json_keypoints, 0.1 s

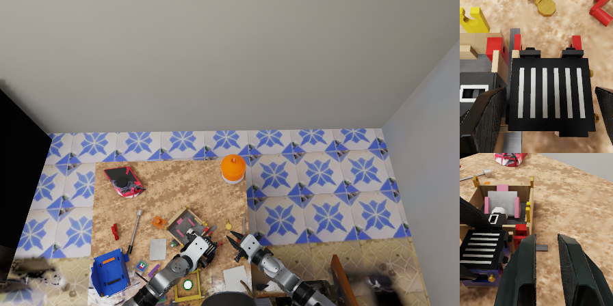R 284 -12 106, 65 72 -25, 74 -67 -1, 14. L 258 68 50, 51 -50 -70, -70 -71 1, 63. Camera 73 13 1146, 44 -3 -90, -3 -100 2
{"right": {"points": [205.8, -98.3, 136.2, 271.1, -0.8, 105.9, 296.1, -23.6, 105.5]}, "left": {"points": [197.4, 128.6, 134.7, 228.9, 38.7, 50.7, 287.1, 97.9, 50.2]}}

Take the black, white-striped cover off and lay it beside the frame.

{"right": {"points": [205.8, -98.4, 136.2, 271.4, -1.2, 106.0, 295.8, -23.4, 105.6]}, "left": {"points": [199.4, 127.3, 137.2, 231.1, 36.9, 53.8, 289.3, 96.4, 53.0]}}
